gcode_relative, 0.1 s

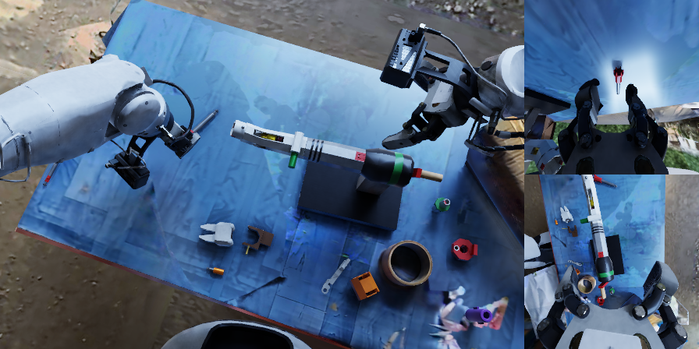R 551 -166 281, 11 57 -82, 97 -24 -4, 120. L 534 207 64, 17 -13 -98, 56 83 -2, 44. Camera 232 -15 857, 30 5 -95, 17 -98 0

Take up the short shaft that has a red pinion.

T1 G91 G1 X0.0 Y0.0 Z0.0 A0.0 B0.0 C0.0 S120.2
T2 G91 G1 X1.6 Y1.9 Z-0.9 A0.2 B0.0 C0.0 S43.8
